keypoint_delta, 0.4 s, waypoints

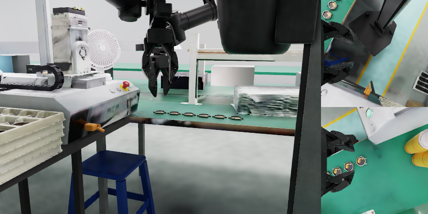R -1 196 1182, 0 100 0, 66 0 75, 59. L 0 105 922, 4 96 -26, -99 0 -16, 59. Camera 277, 0 21 98, 100 0 0

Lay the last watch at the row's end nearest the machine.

done
